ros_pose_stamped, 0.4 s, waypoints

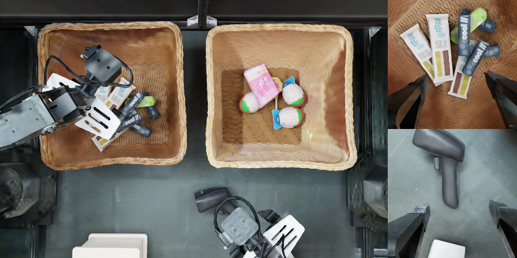R -61 -99 157, 20 18 -96, 71 -70 1, 63. L 193 214 157, 19 -13 -97, -59 -81 -1, 63. Camera 115 20 801, 5 0 -100, 1 -100 0
right_pose: {position: {x: -0.0605, y: -0.0987, z: 0.1570}, orientation: {x: -0.914, y: -0.382, z: -0.127, w: 0.047}}
right_gripper: {position: 0.0626}
left_pose: {position: {x: 0.1933, y: 0.2139, z: 0.1572}, orientation: {x: 0.945, y: -0.306, z: 0.112, w: 0.031}}
left_gripper: {position: 0.0626}

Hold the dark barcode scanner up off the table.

right_pose: {position: {x: -0.0646, y: -0.0837, z: 0.0150}, orientation: {x: -0.923, y: -0.386, z: 0.001, w: -0.005}}
left_pose: {position: {x: 0.1934, y: 0.2139, z: 0.1577}, orientation: {x: 0.945, y: -0.307, z: 0.113, w: 0.032}}
